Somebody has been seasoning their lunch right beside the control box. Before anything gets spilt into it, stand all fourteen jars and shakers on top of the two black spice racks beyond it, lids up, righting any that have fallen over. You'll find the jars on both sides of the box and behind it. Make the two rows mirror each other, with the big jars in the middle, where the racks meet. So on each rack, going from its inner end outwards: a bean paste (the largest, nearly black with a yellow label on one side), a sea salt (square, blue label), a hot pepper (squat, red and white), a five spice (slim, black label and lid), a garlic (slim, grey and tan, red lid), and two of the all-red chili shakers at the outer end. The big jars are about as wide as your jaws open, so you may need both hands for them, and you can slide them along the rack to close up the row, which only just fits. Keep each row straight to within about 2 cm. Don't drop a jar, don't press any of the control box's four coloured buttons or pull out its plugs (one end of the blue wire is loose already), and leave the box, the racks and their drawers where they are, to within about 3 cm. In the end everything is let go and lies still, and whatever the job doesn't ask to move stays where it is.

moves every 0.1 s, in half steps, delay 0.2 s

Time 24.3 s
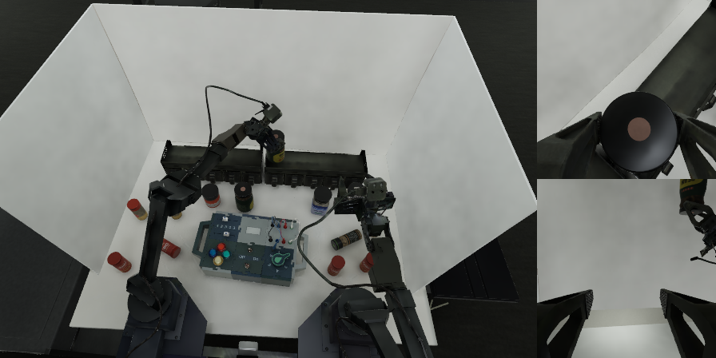C557 R558678364492518598400503491067 L509721434558569543559502419065

L501510498
L500512496
L498512495
L500508496
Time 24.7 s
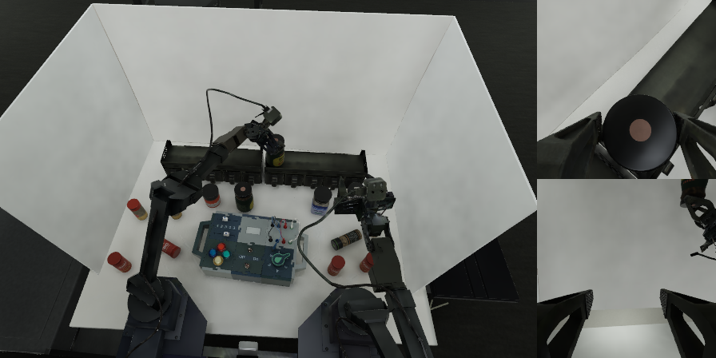C557 R558678364492518598400503491067 L509723434557570543559501419066

L498500495
L497488494
L492468494
L490448493
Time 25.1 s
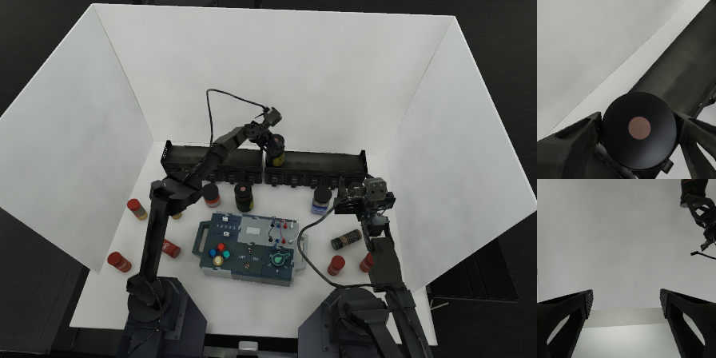C557 R558678364492518598400503491067 L509724433557571542559501419066

L485430490
L483416489
L467426476500512504500
L453438464497524510500
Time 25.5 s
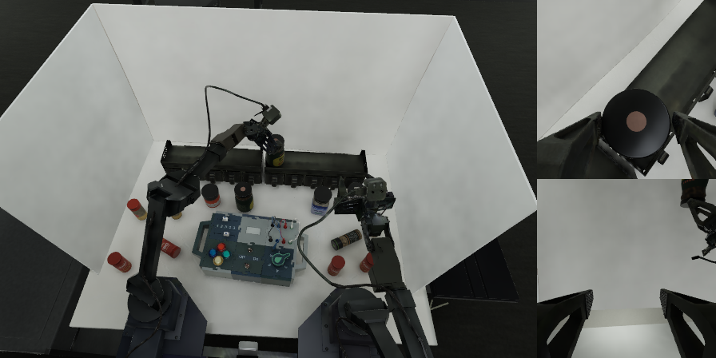C557 R558678364492518598400503491067 L507720431556572541558500419066

L423478448494546515500
L404508433493560517500
L389540419492574511500
L388554409489580503500
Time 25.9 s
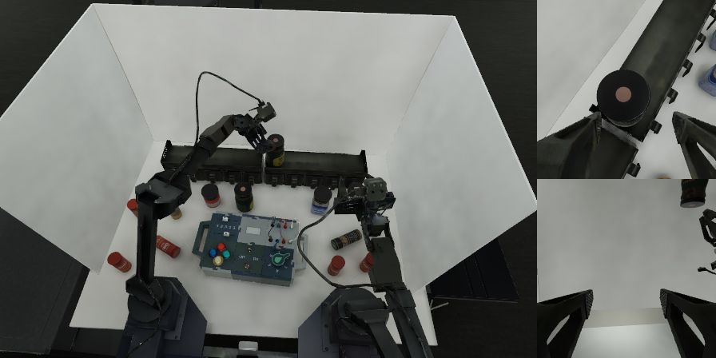C557 R558678364492518598400503491067 L499714423558577527539503408066

L388566404490580493500
L390570404492578485500
L411572417491560482500
L431574430492546480500
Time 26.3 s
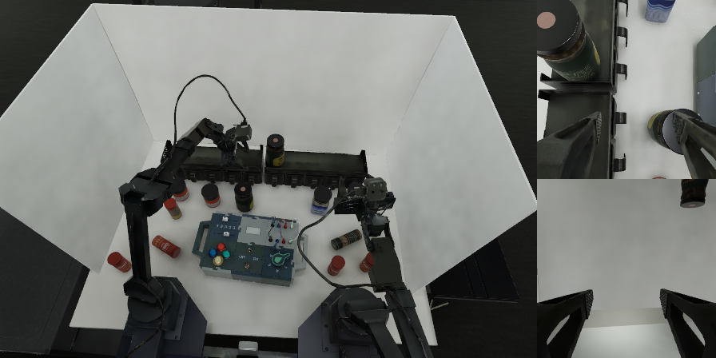C557 R558678364492518598400503491067 L479725408561579493488501401066

L461570454491528486500
L480560469491514491500
L493536483493506496500
L498520490495502497500
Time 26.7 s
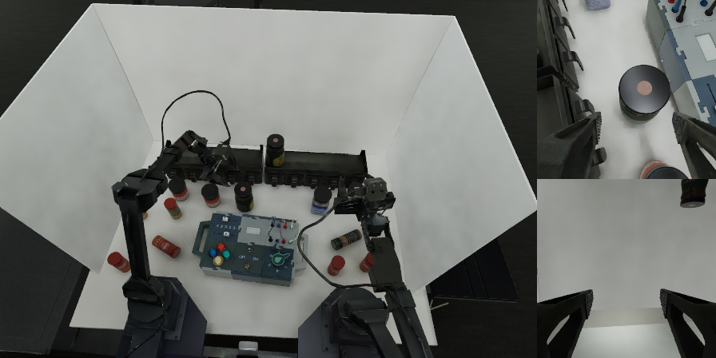C557 R558678364492518598400503491067 L468735398564573475462502408066

L498512495
L498510495
L498508495
L498510495
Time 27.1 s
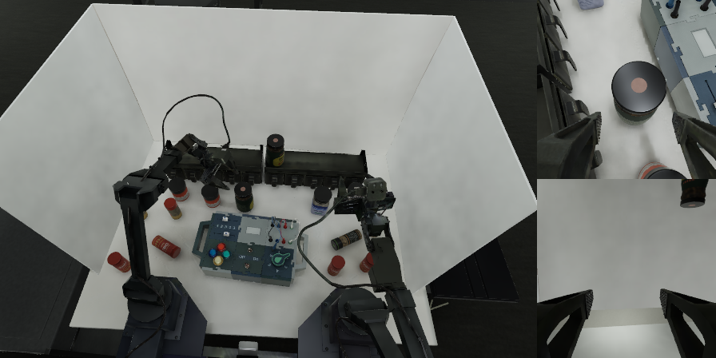C557 R558678364492518598400503491067 L467738397564572474460502408066

L497506496
L499504497
L496504498
hold
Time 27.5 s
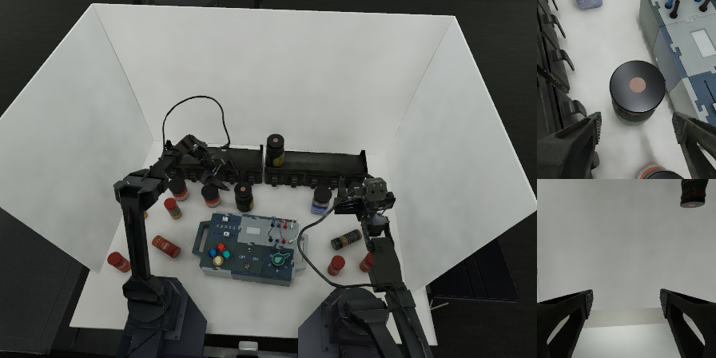C557 R558678364492518598400503491067 L467739396565571472460501408066

hold
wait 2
L504522497
L507540495
L519548490
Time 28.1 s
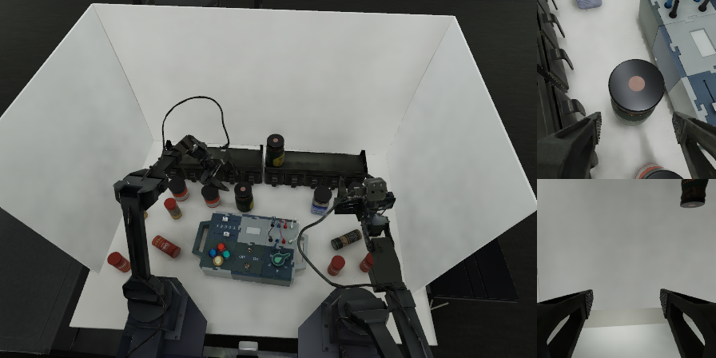C557 R558678364492518598400503491067 L467739396565571472460500408066

L533544486
L543530482
L547518480
L542508484
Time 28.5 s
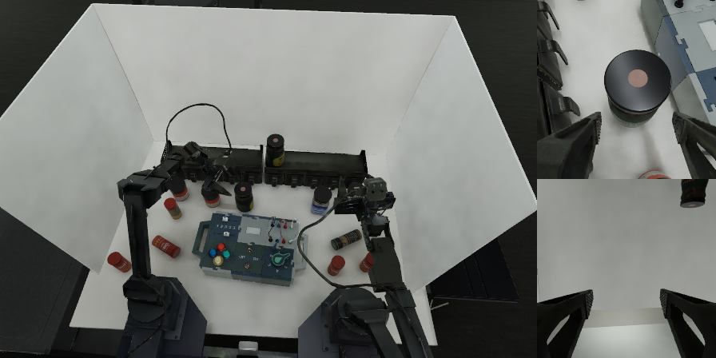C557 R558678364492518598400503491067 L469747395565571473461500408066

L540504485
L537502486
L534498486
L523498490
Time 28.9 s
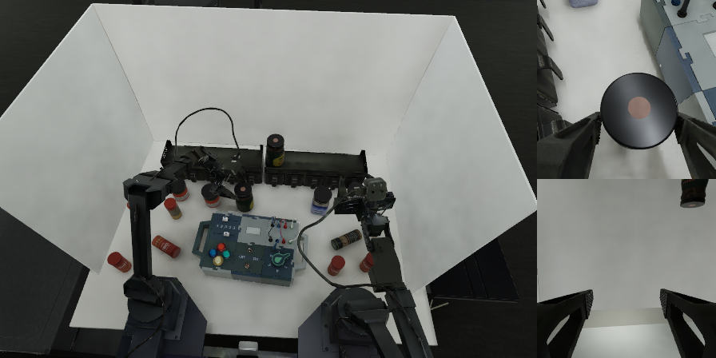C557 R558678364492518598400503491067 L476749392565571472460501408066

L517496493
L513496493
L510494494
L510494494
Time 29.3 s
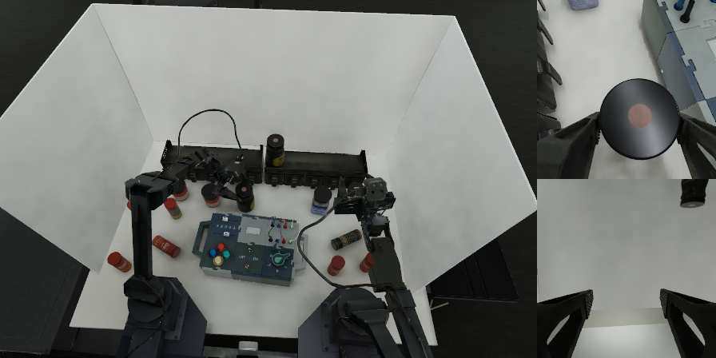C557 R558678364492518598400503491067 L478749391565571473461500408066

L506496497
L503494499502500501460
L501494503503500499460
L499494502501500498460
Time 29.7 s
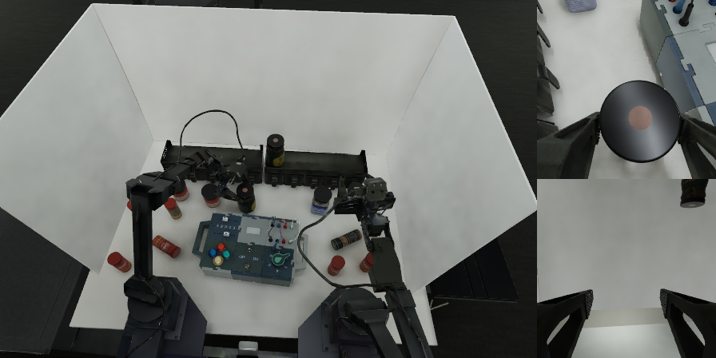C557 R558678364492518598400503491067 L479749391565571472460500408067

L499496502
L499496502
L499496502
L499496502
L498476504
L501458503
L501436503
L501420507
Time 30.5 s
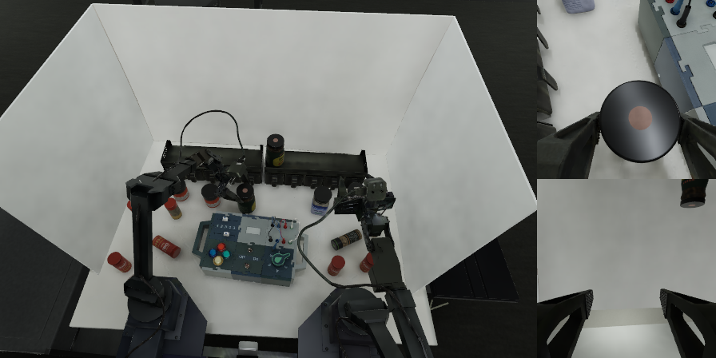C557 R558678364492518598400503491067 L479748390565571471460499408066

L502400517504496500490
L505386530507494499490
L507374542505490498490
L508370554505486498490
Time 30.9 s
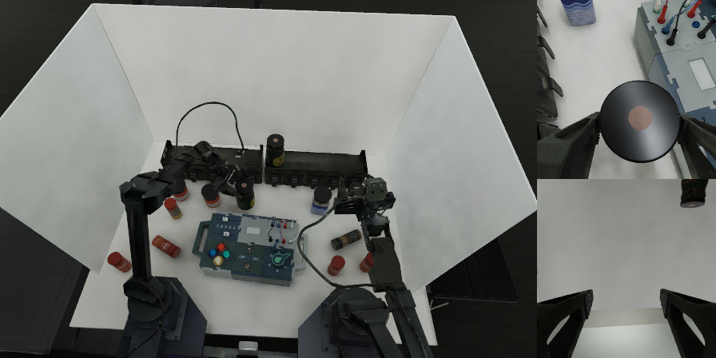C557 R558678364492518598400503491067 L479737390564571471461497408066

L509368564504476497490
L507368572504468497490
L504382590505460498490
L502394603508454497490
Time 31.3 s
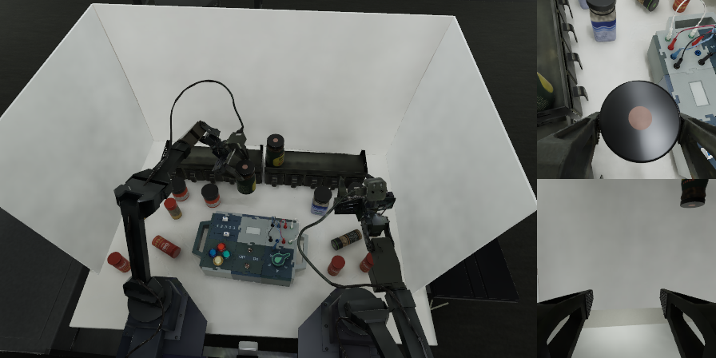C557 R558678364492518598400503491067 L481718397566571476471495405066

L500428624510446498490
L497462639510442498490
L498498632508444497490
L495514622508448497490
